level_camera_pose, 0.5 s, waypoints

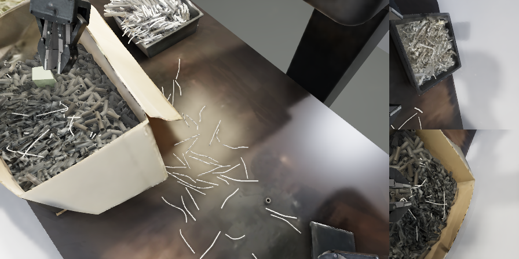R -249 430 356, -22 71 -67, -95 1 32, 20. L 177 478 -50, -73 58 -36, -43 2 90, 107. Camera 620, 0 89 46, 100 0 0
R438607339478571433405501532020 L544619237427558464457502590107

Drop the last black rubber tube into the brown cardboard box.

R432596348468566432410500543070
